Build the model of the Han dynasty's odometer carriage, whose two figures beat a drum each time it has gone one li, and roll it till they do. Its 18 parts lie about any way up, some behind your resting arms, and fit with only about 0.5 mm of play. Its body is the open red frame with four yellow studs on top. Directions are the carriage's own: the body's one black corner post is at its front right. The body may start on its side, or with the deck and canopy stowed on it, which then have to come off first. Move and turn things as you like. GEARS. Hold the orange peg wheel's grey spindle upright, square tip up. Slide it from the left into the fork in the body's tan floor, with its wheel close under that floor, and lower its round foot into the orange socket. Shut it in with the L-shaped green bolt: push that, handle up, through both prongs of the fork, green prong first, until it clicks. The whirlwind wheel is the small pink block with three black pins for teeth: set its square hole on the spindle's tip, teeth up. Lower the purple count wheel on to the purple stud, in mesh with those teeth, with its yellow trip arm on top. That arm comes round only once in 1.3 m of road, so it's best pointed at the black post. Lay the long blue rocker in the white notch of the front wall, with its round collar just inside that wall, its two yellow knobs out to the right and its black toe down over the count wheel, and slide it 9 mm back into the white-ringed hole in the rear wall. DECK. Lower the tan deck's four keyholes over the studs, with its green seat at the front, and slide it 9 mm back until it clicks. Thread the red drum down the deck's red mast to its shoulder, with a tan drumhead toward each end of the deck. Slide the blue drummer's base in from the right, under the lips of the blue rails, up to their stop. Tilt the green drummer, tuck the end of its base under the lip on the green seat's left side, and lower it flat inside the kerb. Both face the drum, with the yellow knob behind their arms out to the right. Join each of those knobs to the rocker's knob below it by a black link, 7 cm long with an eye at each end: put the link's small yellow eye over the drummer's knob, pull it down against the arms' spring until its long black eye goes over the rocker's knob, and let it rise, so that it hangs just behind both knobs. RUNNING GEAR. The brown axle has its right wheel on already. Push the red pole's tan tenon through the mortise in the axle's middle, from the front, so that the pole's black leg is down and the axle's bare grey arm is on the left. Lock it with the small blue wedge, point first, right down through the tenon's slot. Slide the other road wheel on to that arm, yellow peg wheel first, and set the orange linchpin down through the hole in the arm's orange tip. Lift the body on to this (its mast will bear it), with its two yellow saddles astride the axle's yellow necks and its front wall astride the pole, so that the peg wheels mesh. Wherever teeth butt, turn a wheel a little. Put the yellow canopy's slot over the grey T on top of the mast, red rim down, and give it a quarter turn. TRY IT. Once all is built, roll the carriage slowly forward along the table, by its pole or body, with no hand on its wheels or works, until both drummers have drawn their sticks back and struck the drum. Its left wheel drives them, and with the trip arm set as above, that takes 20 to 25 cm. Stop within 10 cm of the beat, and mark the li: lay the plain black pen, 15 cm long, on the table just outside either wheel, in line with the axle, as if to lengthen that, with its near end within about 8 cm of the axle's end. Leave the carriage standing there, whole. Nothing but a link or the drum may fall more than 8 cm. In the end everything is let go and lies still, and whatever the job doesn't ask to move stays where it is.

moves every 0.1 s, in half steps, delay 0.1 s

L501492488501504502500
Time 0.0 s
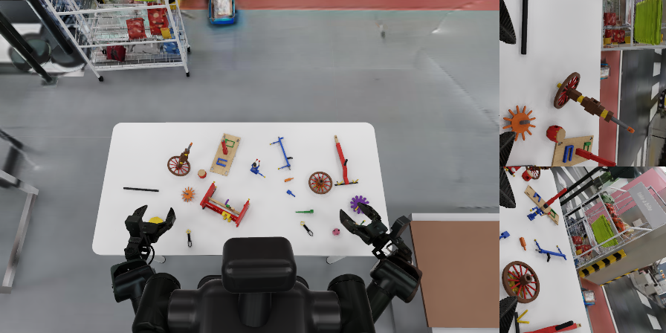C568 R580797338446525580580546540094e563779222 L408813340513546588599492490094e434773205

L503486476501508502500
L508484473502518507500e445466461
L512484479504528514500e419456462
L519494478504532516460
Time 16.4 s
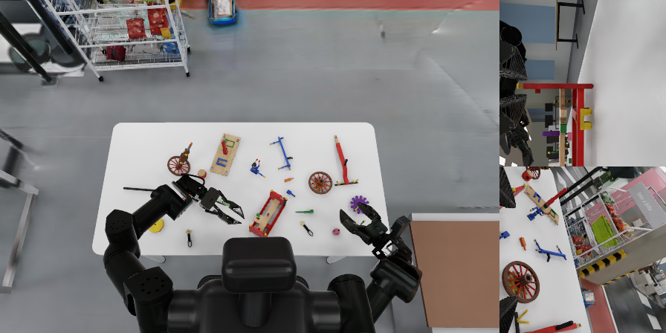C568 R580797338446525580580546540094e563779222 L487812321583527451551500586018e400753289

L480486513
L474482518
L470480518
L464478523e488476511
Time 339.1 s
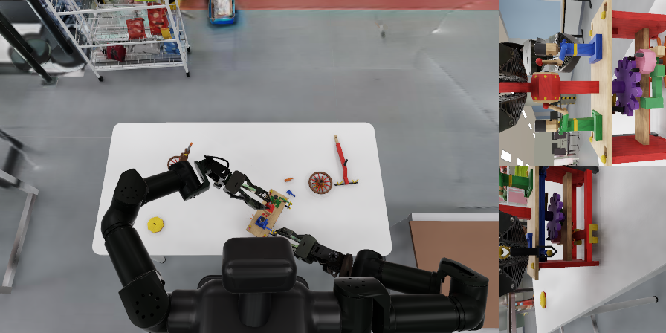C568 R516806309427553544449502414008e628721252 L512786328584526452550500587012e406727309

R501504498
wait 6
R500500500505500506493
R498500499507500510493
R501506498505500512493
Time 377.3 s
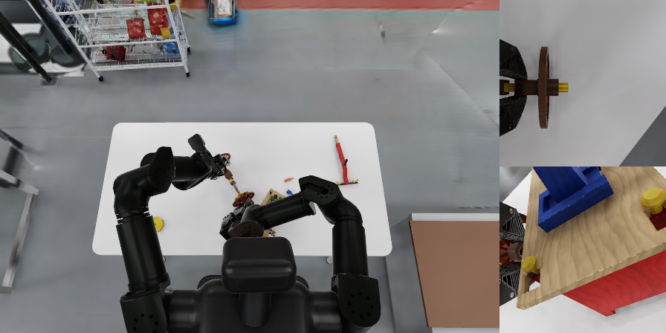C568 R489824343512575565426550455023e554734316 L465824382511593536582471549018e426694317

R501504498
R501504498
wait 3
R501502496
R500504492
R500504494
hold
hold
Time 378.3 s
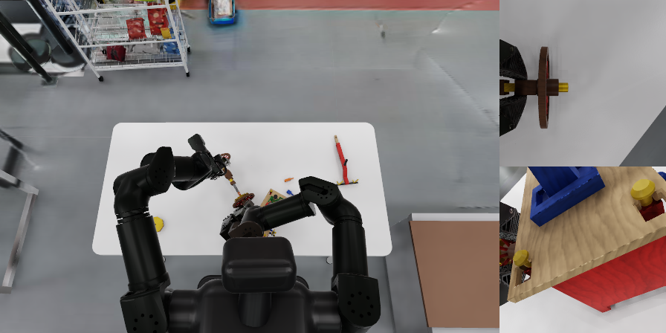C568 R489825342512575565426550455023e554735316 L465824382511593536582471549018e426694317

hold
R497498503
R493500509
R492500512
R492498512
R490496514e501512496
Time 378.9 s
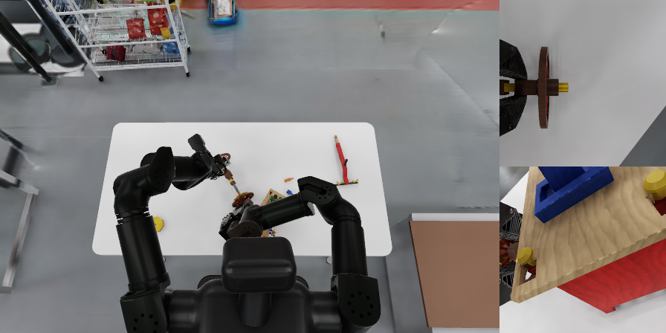C568 R488825343512575565426550455023e553735316 L465824382511593536582471549018e426694317

R489496516e502514494
R492500514
R494500513
R491498516
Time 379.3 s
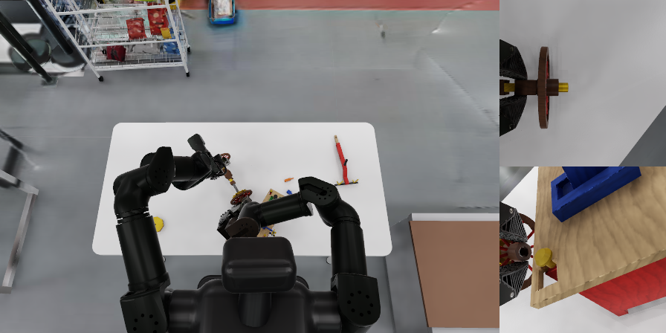C568 R486825346512575565426550455023e553736315 L465824382511593536582471549018e426694317

R489498518
R489496518e497510495
R488496519e500514494 L503502497
R489498516
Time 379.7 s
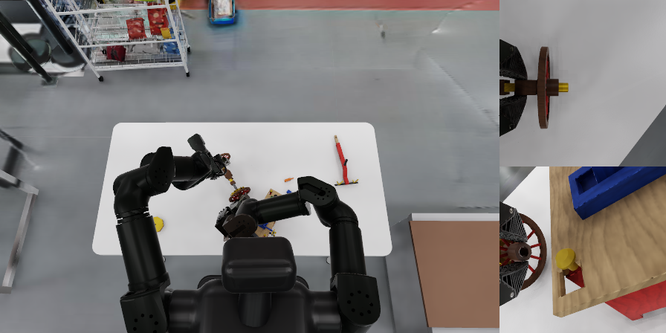C568 R484825349512575565427551455023e551737315 L465824382511593536582471549018e426694317

R489498516
R490498514
R492498514
R492498512e499510496
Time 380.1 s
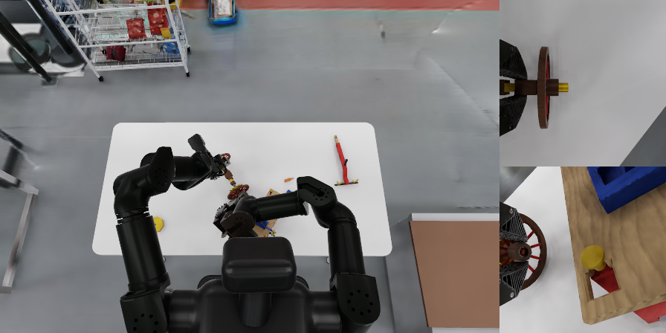C568 R483825351512575565426551455023e550738314 L465824382511593536582471549018e426694317

R492496512e500514494
R490498512
R492498512
R492498512 L504502495
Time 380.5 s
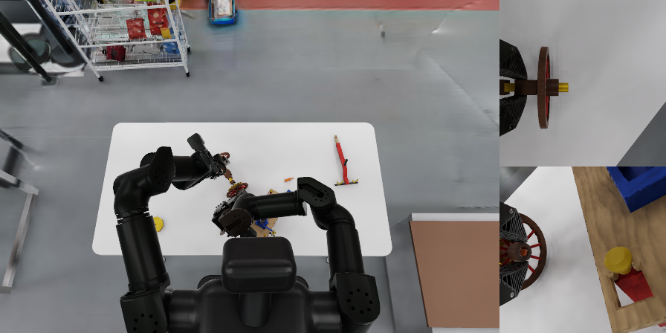C568 R482825353512575565426551455023e549739314 L464824383511592537582471549018e426694317

R492496512 L504500495
R495496509
R496496505e503508497
R497496503e505508497
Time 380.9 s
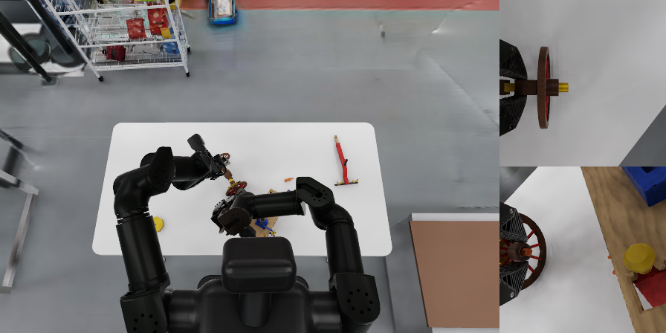C568 R481825355512575565427551455023e548739313 L464824383511592536582471549018e426694317

R497496503
R497496503
R499496504
R499496502
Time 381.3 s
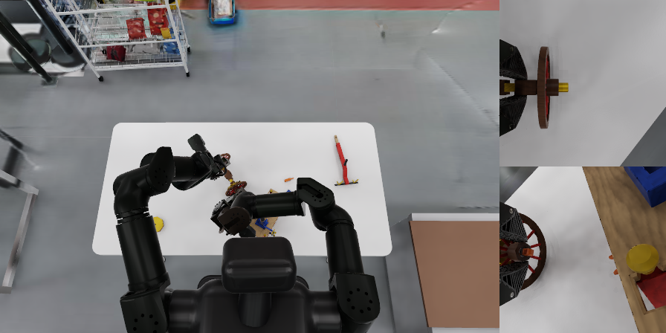C568 R481825355512575565426550455023e548740313 L465824382511593536582471549018e426694317

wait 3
R499500502502498501514
R499500502502498501511
R500500500500500500509
R501502496
R501502498
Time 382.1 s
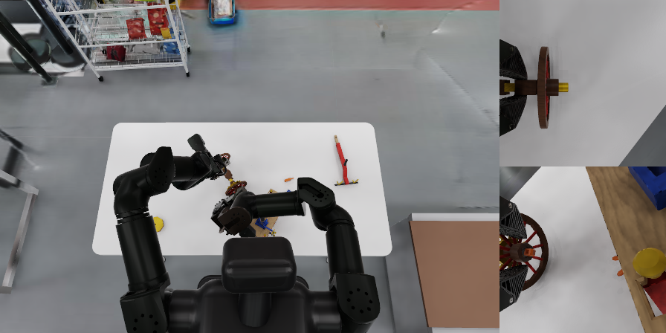C568 R480825355511575565426550455032e549740313 L465824382511593536582471549018e426694317

hold
hold
R500496494
R499488489
R495480480
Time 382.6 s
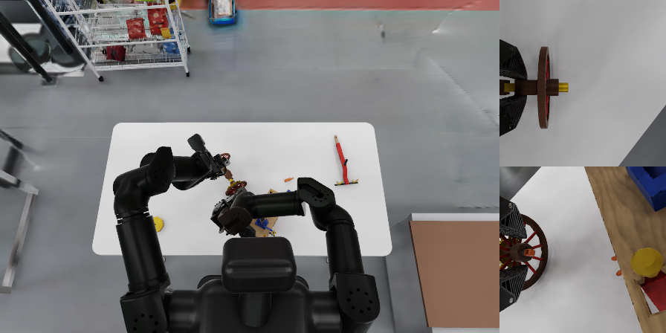C568 R480824354512575565426550455032e549740313 L465824382511593536582471549018e426694317

R496474478
R494466471
R494462469
R495476482
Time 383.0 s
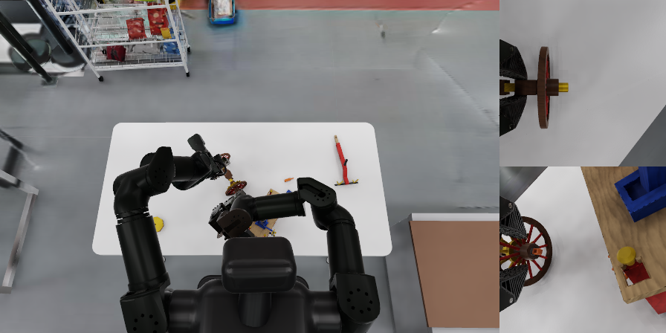C568 R480818349512575565426551455032e549739314 L465824382511593536582471549018e426694317

R499492496
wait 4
L500502500
L500504500
L500506500
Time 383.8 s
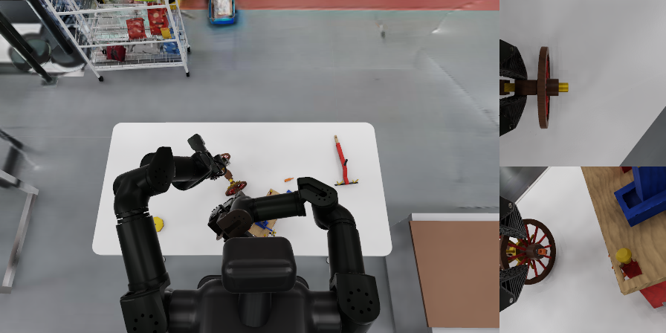C568 R479816348511575565426550455032e550739314 L465824382511593536582471549018e426694317

L499504502
L499502502493500510490
L498502499486500521490
L501502502484500527490
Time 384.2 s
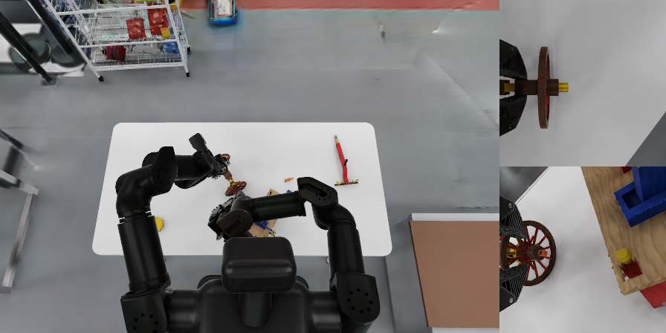C568 R479816348511575565426550455032e550739314 L464825382507594532583477550018e428695318

L501502502486500527490
L501502502486502525490e531530507
L499502502485500525490e525540507
L503502503485498525490
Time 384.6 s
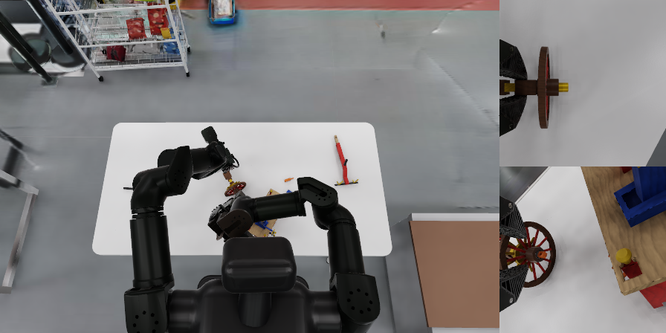C568 R479816348511575565426550455032e550739314 L464825382488597521586500551018e437699319

L506502502486500525490
L506502502486500525490
L503502503485500525490e532574499
L505502504492500512490
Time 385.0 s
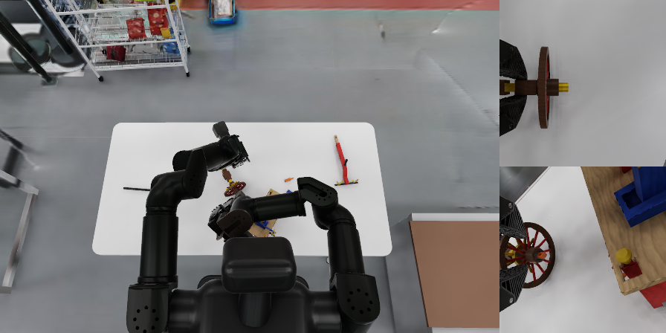C568 R479816348511575565426550455032e550739314 L463825381468594511584523550018e445707320

L510504503
hold
hold
hold
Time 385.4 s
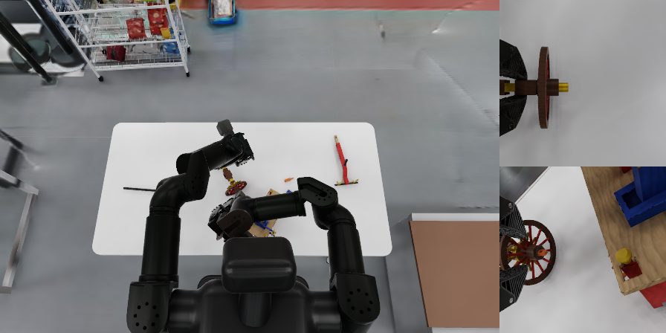C568 R479816348511575565426550455032e550739314 L464825382466594509583526549018e447712320

L499502498500500500514
L499502498500500500511
L501502498500500500509
L499498502
hold
